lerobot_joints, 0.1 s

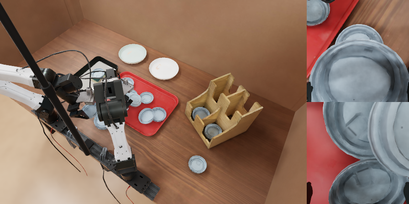R joints 47 108 64 -30 6 48, 276 21 40, 27 14 -95, -1 -99 -14, 93. L joints -57 48 34 -47 1 2, 114 72 126, 26 -41 -87, -85 -53 0, 88. Camera -165 -501 965, 48 33 -81, 57 -82 0
{"right_j1.pos": 47.3, "right_j2.pos": 107.6, "right_j3.pos": 63.9, "right_j4.pos": -30.0, "right_j5.pos": 5.9, "right_j6.pos": 47.7, "right_grip.pos": 98, "left_j1.pos": -56.9, "left_j2.pos": 48.1, "left_j3.pos": 33.6, "left_j4.pos": -46.9, "left_j5.pos": 0.7, "left_j6.pos": 1.6, "left_grip.pos": 92}

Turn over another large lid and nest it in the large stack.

{"right_j1.pos": 47.3, "right_j2.pos": 107.5, "right_j3.pos": 62.0, "right_j4.pos": -29.3, "right_j5.pos": 6.3, "right_j6.pos": 48.1, "right_grip.pos": 95, "left_j1.pos": -56.9, "left_j2.pos": 48.1, "left_j3.pos": 33.6, "left_j4.pos": -46.9, "left_j5.pos": 0.7, "left_j6.pos": 1.6, "left_grip.pos": 88}
